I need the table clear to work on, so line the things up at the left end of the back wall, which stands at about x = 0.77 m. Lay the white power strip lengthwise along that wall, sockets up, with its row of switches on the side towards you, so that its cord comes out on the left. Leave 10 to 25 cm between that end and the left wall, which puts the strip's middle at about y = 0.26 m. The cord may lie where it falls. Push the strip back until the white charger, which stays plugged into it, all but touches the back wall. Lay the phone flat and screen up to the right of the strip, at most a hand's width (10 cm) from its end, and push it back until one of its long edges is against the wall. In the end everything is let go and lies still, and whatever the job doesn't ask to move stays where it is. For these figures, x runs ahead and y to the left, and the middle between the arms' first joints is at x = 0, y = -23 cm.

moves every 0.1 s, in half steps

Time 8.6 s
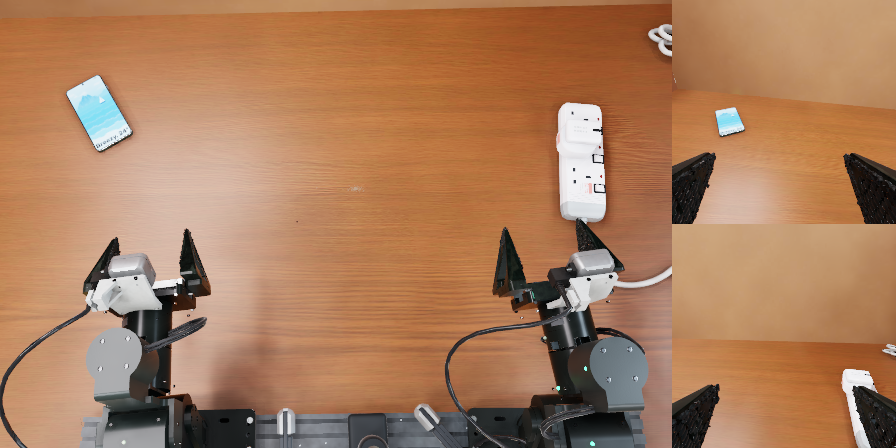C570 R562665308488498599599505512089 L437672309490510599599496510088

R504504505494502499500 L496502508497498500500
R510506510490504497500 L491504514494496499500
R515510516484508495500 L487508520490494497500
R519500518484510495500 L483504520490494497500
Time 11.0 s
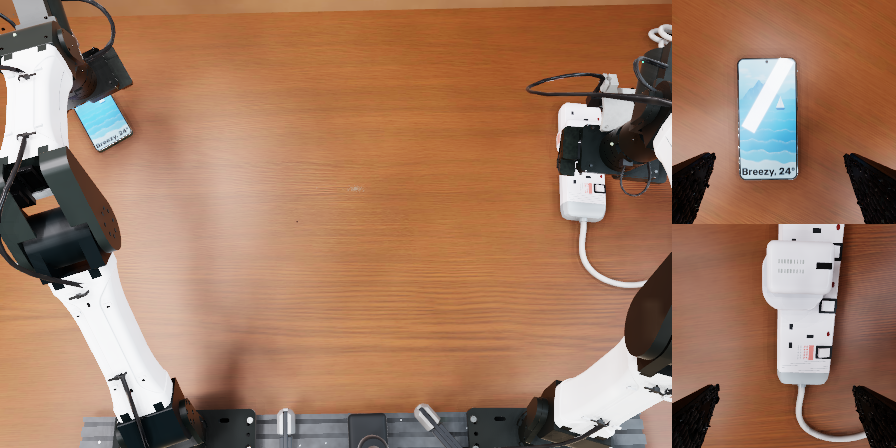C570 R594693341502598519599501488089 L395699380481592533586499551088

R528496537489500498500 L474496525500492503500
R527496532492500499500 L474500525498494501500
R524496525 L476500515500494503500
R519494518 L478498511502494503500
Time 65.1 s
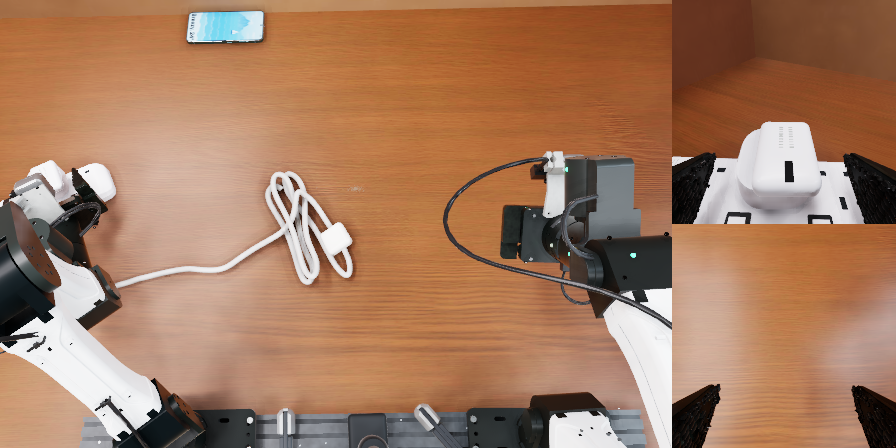C570 R567680314504588548600498496088 L379705343455521587589500546088

L500496500500500500460
L500496500500500500460
L500496500501500502460
L501498502500502500460
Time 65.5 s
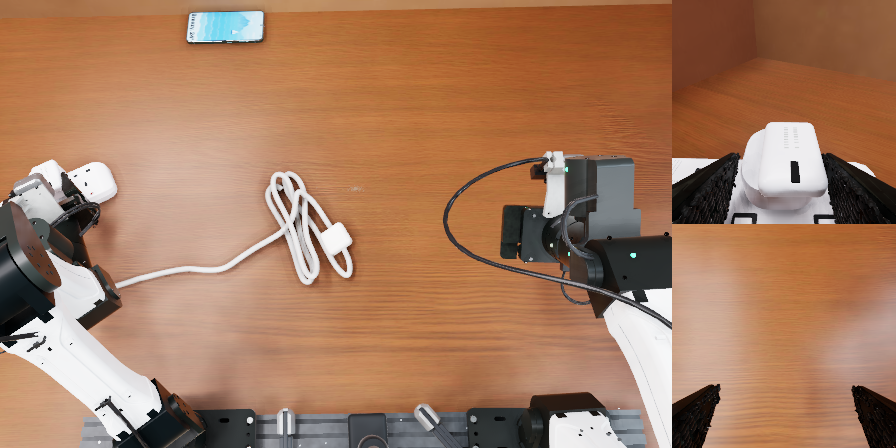C570 R567680314504588548600498496088 L378705343454521586588500547055

L501498502500502500460
L501498502500502500460
L497500510
L494502519500506500490
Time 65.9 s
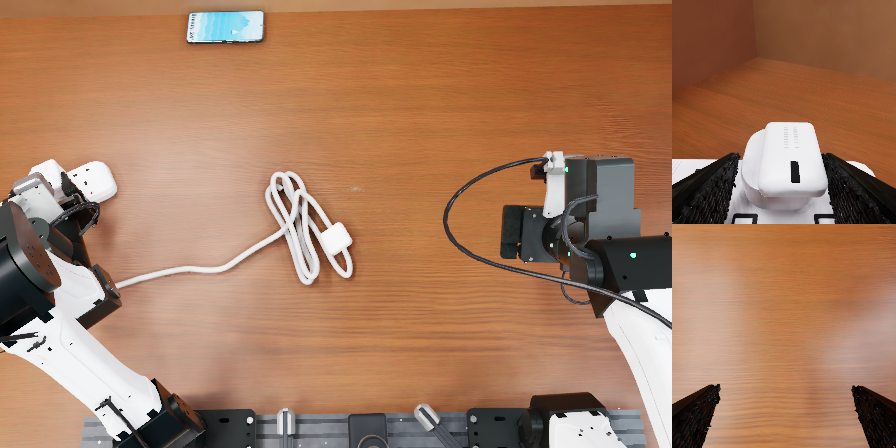C570 R567680314504588548600498496088 L378705344454521586588500547055

L491502537500508500490
L487504550501512502490
L485506569503516500490
L484508582503522500490
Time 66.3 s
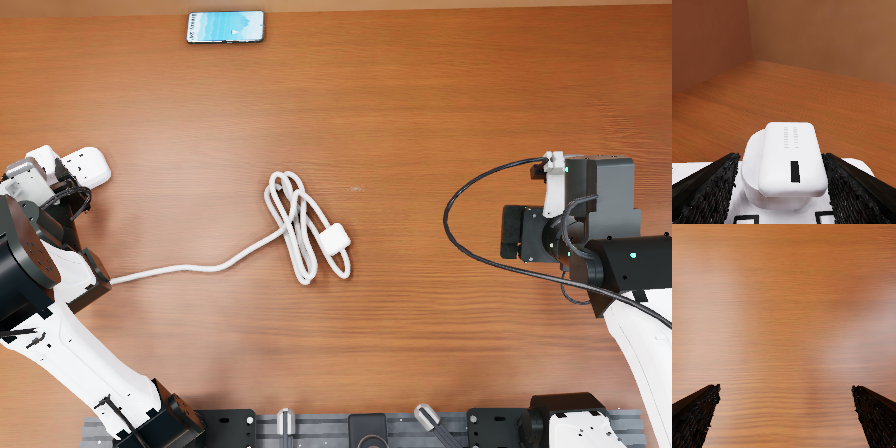C570 R567680314504588548600498496088 L374705352457521588590500544055

L492506566500520500490
L495508566500520500490
L494508575500522500490
L495508566503520500490
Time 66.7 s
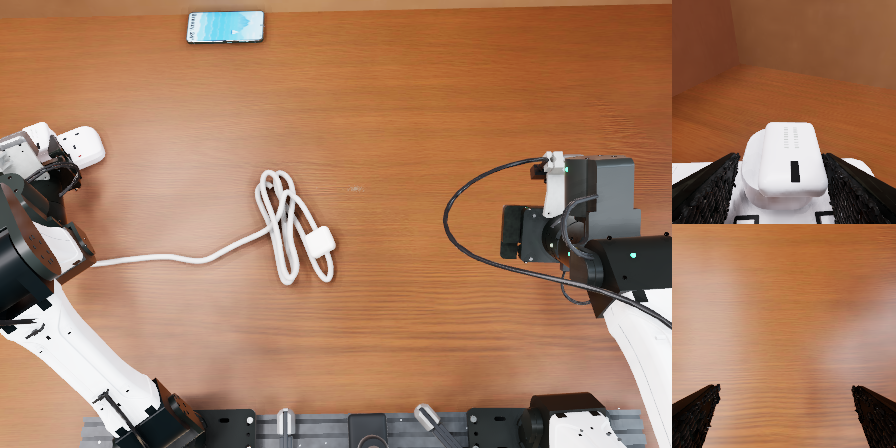C570 R567680314504588548600498496088 L371705362463521591593500538055

L496508568503520500490
L493510573500520500490
L495508559500518500490
L497510560500520500490
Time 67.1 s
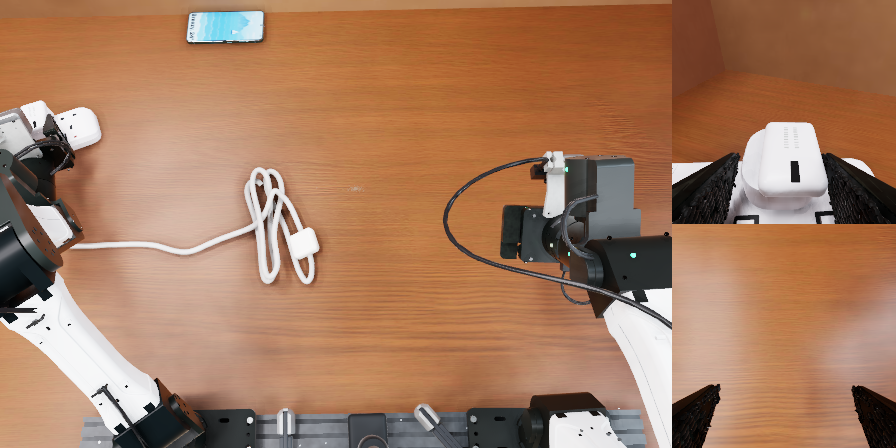C570 R567680314504588548600498496088 L368705372469521593595500532055

L494510568500520500490
L489508581503522500490
L490508580503522500490
L494510578503522500490
